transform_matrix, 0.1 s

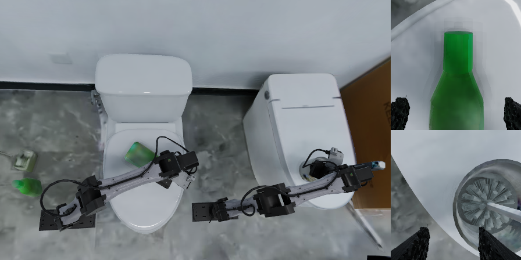R 149 -694 636, 40 -22 -89, -40 -91 4, 43. L 164 -91 536, 10 -6 -99, -84 52 -11, 80. Camera -2 -6 1591, 30 -18 -93, -5 -98 18
right matrix: 0.823 -0.402 0.400 0.149 -0.341 -0.915 -0.217 -0.694 0.453 0.042 -0.890 0.636; gripper: 0.043
left matrix: -0.527 -0.844 0.098 0.164 -0.850 0.524 -0.055 -0.091 -0.005 -0.112 -0.994 0.536; gripper: 0.080

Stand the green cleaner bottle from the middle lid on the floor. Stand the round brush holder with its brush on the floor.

right matrix: 0.824 -0.402 0.400 0.153 -0.343 -0.915 -0.215 -0.698 0.452 0.040 -0.891 0.629
left matrix: -0.526 -0.845 0.096 0.165 -0.850 0.523 -0.053 -0.091 -0.005 -0.110 -0.994 0.527; gripper: 0.079
